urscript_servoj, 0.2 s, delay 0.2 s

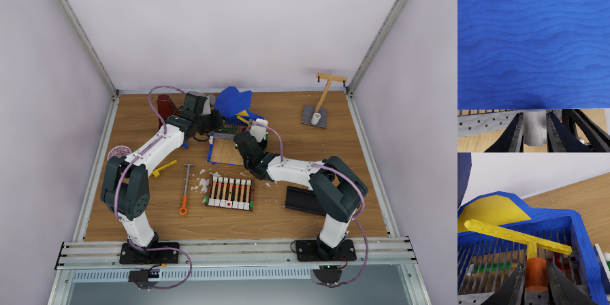R joints 45 103 58 15 43 37, 412 -59 151, 93 -5 -37, -14 -96 -24, 16. L joints -25 102 80 -19 20 -39, 431 44 189, 50 -61 -62, -11 -76 65, 17. Camera -146 26 968, 50 0 -87, -1 -100 -1
servoj([0.7823, 1.8034, 1.0138, 0.2555, 0.7525, 0.6452]) # right
rq_move(209) # right
servoj([-0.4298, 1.7887, 1.4022, -0.3357, 0.3476, -0.6751]) # left
rq_move(208) # left

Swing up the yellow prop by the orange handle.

servoj([0.7555, 1.7394, 0.9743, 0.2335, 0.7374, 0.6086]) # right
rq_move(219) # right
servoj([-0.4341, 1.7912, 1.4026, -0.3379, 0.3457, -0.6770]) # left
rq_move(223) # left
